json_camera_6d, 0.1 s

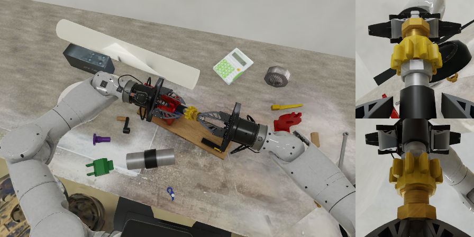R 75 0 730, -94 -32 12, -31 94 12, 9. L 8 -31 804, 93 32 -16, -30 94 12, 47. Camera 965, 0 -39 -92
{"right": {"position": [0.075, 0.000, 0.730], "rotation": [0.147, -0.074, 0.986, -0.306, 0.945, 0.117], "gripper": 0.009}, "left": {"position": [0.008, -0.031, 0.804], "rotation": [-0.189, 0.066, -0.980, -0.305, 0.945, 0.123], "gripper": 0.047}}

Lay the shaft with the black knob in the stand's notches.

{"right": {"position": [0.075, -0.001, 0.730], "rotation": [0.147, -0.077, 0.986, -0.306, 0.945, 0.119], "gripper": 0.000}, "left": {"position": [-0.023, -0.043, 0.810], "rotation": [-0.184, 0.065, -0.981, -0.301, 0.946, 0.120], "gripper": 0.047}}
